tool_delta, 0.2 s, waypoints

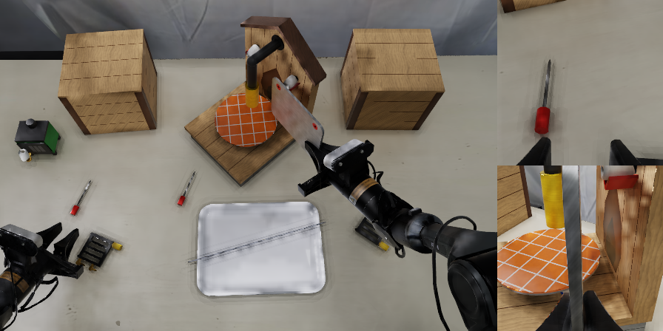R 119 699 390, -55 23 80, 82 0 57, 4. L -373 798 249, 28 50 82, 94 2 -34, 29. Camera 852, -1 89 45, 100 1 0

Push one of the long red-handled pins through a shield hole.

R505500499501502500496 L495471512502503495501
